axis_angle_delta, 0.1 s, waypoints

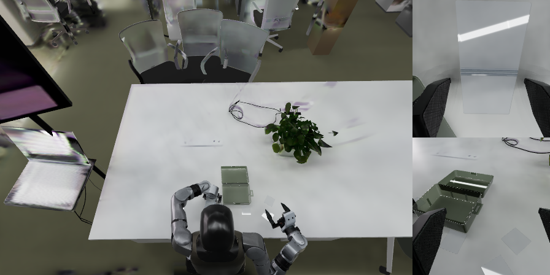R 164 -284 181, 90 35 -26, 35 -94 -6, 82. L 250 15 12, 1 0 -100, 28 96 0, 69. Camera -89 29 1192, 55 1 -83, 0 -100 -2

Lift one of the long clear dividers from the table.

right position: 0.0 0.0 0.0
left position: -0.2 0.2 -0.3; rotation: 0.32 0.70 -0.64 1.1
